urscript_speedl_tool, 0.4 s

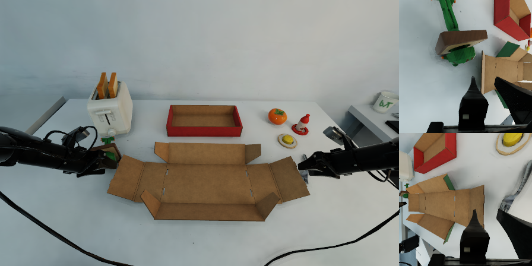R 342 424 305, -47 81 35, 86 50 0, 44. L -273 430 304, 47 81 35, 86 -50 2, 44. Camera 512, 1 68 73, 100 -2 0

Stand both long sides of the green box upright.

speedl(in_tool([-0.036, -0.009, 0.048, 0.00, 0.00, 0.02]), a=5) # right
rq_move(140) # right
speedl(in_tool([-0.019, 0.007, 0.059, 0.00, 0.00, 0.00]), a=5) # left
rq_move(141) # left
